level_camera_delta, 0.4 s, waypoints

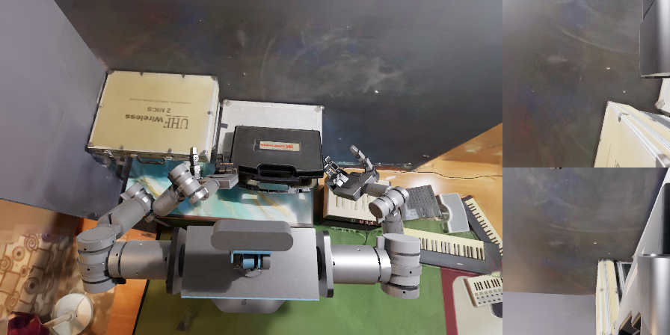R 385 1074 434, -54 -42 73, 75 -63 19, 131, tips -102 -12 161, -188 -151 138, -158 -161 113, -51 -80 43, -35 -101 42. L -158 1036 439, -15 -38 91, 78 52 35, 162, tips -105 8 160, -199 182 118, -175 205 121, -47 84 41, -28 104 41. Camera 1482, 1 94 34, 100 -1 0

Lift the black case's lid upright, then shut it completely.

R501569489496500500499t500500500i500500500m499499500r500500500l500500500 L502574485496500501499t500500500i500500500m500500500r500500500l500500500
